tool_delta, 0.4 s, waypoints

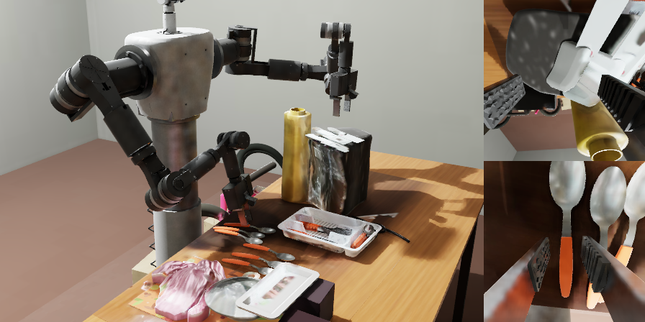R 15 856 1766, 25 96 -9, -39 1 -92, 34. L 361 542 2019, -1 100 -1, -57 -2 -82, 80. Camera 894, 0 34 94, 100 0 0

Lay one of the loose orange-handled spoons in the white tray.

R493502519499499500466 L499499502
